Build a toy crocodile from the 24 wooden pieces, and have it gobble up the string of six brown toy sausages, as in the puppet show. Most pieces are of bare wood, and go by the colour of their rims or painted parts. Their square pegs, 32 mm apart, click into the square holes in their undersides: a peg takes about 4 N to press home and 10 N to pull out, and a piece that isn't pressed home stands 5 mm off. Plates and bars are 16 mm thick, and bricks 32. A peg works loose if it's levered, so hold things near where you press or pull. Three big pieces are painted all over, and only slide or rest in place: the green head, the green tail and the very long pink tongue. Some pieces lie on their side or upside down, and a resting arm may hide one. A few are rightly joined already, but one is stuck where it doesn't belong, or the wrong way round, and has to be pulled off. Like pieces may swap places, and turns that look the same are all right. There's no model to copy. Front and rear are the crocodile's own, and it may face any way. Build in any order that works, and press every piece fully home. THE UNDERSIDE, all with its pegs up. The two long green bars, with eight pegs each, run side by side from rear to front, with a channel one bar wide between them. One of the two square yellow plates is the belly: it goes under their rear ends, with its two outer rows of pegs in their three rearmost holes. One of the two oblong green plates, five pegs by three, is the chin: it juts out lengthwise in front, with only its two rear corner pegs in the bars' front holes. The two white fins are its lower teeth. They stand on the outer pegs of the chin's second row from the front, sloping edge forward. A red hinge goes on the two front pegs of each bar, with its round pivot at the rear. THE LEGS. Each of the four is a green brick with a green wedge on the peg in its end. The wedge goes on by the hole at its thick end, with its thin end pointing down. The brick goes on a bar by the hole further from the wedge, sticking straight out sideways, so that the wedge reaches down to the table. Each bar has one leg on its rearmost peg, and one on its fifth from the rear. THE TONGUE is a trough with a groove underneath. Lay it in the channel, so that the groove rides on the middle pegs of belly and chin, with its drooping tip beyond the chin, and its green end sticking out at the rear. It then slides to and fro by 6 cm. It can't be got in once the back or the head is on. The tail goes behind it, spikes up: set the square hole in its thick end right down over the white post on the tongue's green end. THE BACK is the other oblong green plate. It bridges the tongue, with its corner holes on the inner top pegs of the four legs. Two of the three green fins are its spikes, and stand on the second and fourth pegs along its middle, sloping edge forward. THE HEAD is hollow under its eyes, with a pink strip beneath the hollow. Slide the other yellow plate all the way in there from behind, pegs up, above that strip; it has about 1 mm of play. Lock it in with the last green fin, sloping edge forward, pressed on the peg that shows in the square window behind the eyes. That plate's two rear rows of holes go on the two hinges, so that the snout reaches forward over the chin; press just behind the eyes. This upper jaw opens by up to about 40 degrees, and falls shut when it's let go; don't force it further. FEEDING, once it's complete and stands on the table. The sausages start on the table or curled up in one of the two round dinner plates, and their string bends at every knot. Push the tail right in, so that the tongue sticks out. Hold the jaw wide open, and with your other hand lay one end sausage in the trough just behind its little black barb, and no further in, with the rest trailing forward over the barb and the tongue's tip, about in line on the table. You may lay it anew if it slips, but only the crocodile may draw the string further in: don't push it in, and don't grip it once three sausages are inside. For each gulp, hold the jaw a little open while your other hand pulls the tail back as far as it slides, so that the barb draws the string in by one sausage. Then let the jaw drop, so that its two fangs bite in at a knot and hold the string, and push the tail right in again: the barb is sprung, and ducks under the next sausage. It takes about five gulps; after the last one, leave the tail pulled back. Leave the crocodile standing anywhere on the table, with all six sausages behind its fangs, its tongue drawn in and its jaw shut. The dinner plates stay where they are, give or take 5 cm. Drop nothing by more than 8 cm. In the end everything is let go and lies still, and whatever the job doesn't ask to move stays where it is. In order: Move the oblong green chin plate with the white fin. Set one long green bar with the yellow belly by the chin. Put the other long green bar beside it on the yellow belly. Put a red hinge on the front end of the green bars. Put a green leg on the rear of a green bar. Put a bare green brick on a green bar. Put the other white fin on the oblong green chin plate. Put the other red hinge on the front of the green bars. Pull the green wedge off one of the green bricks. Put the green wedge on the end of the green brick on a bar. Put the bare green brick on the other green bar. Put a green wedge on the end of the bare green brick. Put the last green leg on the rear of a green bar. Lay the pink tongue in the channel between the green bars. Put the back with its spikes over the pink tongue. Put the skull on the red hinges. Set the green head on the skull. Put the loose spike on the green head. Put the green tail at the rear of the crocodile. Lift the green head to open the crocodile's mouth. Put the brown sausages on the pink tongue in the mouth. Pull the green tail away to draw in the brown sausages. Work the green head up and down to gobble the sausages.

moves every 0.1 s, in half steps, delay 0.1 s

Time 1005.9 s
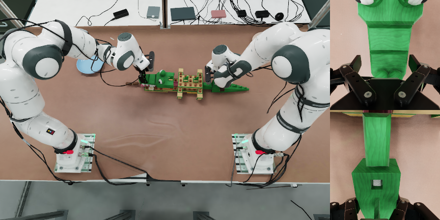C565 R590766415525597498507501600060e606611349 L467752426521598500494502400088e388617358

L504508487
L501508494
L502506498
L502504500
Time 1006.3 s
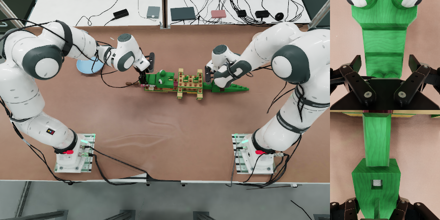C565 R590766415525597498507501600060e606611349 L467753424522598499493500400088e388617358

hold
hold
L500508502
L496516503
R493502505 L494522503500500498500
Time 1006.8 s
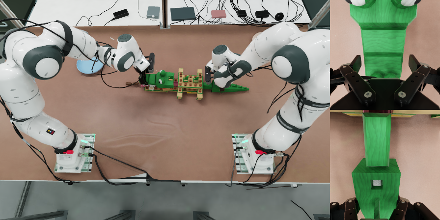C565 R590766415525597498507501600060e606611349 L467754423522598498493500400088e388618358

R485504506 L494524503499500496500
R473504508 L495522507501500494500
R461506510 L495518507501500492500
R447506510 L497510505503500493460
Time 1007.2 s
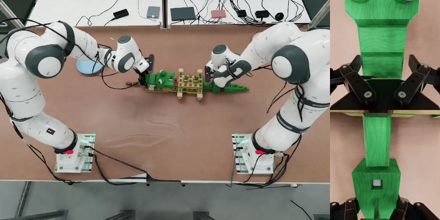C565 R590766415527596497507501600060e606611348 L467757423523597497493498400088e388619360

R433508510 L499504504503500495460
R421512511 L500500502504498497460
R415514510 L500498498502498498460
R411518511503504504490 L502506498501498494460
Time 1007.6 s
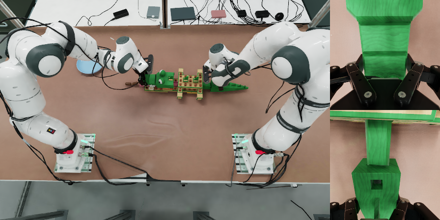C565 R586764416528596497504501600060e605611348 L466758424525597497493499400076e388619361

R410522509503506504490 L500512498501498490460
R412522506503508504490 L500512498501500490490
R414524506503508504490 L500512498501500494490
R418524506501508506490 L500512498
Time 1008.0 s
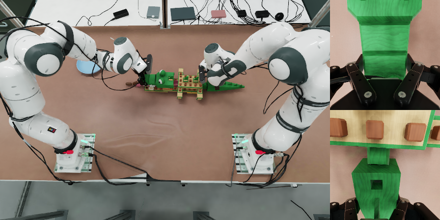C565 R580764417528596498503501600060e603612349 L466758424529596497493499400076e387619362

R422524505501508506490 L500514498
R426524504501508506490 L500514498
R428522502501508506490 L500514498
R432522502503508506490 L500514498
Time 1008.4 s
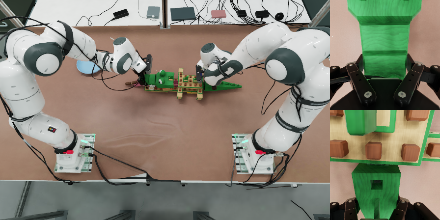C565 R577764417528596498503501600060e602613350 L466758424529596497493499400076e386619362

R437522501503508506490 L500514498
R448522501503508506490 L500514498
R458522500501508506490 L500514498
R465524499501508506490 L500514498
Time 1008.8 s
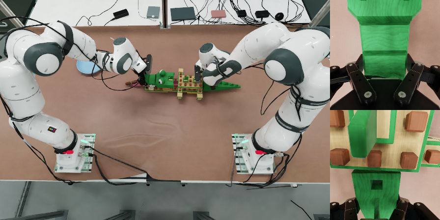C565 R576764417528596498503501600060e601613350 L466758424529596497493499400076e386619362

R472524500501508506490 L500514498
R472524500501508506490 L500514498
R471524498501508506490 L500514498
R471522498501508506490 L500514498
R471522498501508506490 L500514498
R469522498501508506490 L500514498
R469522498501508506490 L500514498
R472522500503506506490 L500514498
R472518504503504504490 L500514498
R476512503 L500514498
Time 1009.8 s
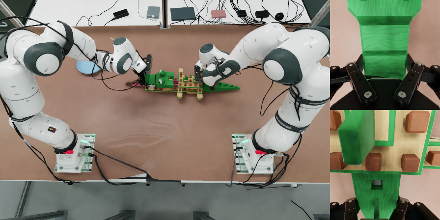C565 R574766416527596497507501600060e600614351 L466758424529596497493499400076e386619362

R480504505 L500514498
R487500506 L500514498
R486496504 L500514498
R486494504 L500514498
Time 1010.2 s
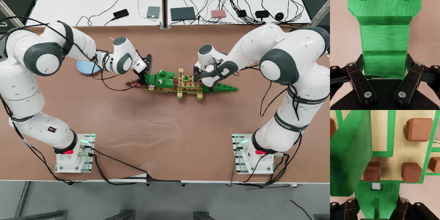C565 R574767416527596497507501600060e598615351 L466758424529596497493499400076e387619361

R486494504 L500514498
R492492503 L500494500501500510490
R498490500 L502472500501500518490
R498490500 L504460499502500528490
R498490500 L504448499503500534490
R498490500 L508438499505500536490
R498490500 L512432498505500538490
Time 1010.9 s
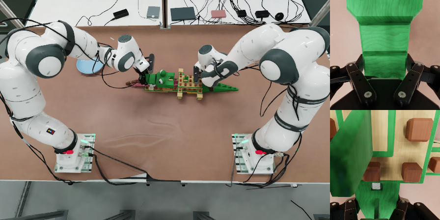C565 R574767416527596497507501600060e598615351 L466755424517598497492498400076e389618359

R510490499 L510446501506500527490
R520490499 L508460501507500519490
R534490497 L506474501506500511490
R550492493 L506480501505500507490
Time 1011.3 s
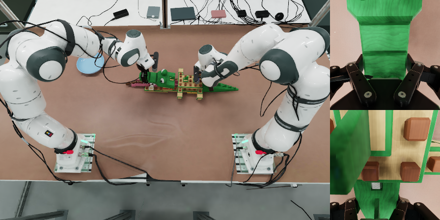C565 R574767417526596498508501600060e599615351 L467750424508600497493497400076e391618357

R565492491 L504480501505500507490
R579490491 L504480501505500507490
R589490489 L503482504505500505490
R591490487 L501486504
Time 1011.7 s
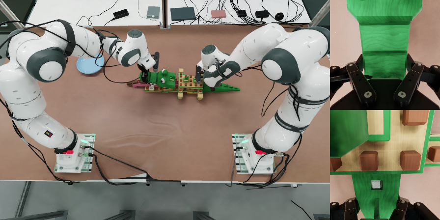C565 R578768417525597498510500600060e600614351 L468749423506600498493498400076e391618356

R577488489 L499490504
R571488490497494496490 L497494505
R563488489498494498490 L495496505
R559488490500494498490 L495498505
